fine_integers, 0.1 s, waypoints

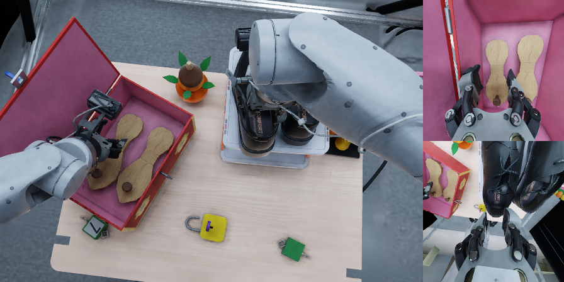R 454 -69 319, 4 3 -100, 19 -98 -2, 35. L 418 269 116, 50 -10 -86, -36 -93 -10, 53. Camera 230 0 943, 24 3 -97, 12 -99 0
45397,-6873,31858,-31001,-3043,-672,3491,41774,26851,11589,29648,-6042,8366,5324

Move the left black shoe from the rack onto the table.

45484,-5293,31980,-31179,-2793,-404,3378,41746,26914,11595,29523,-6006,8267,5354
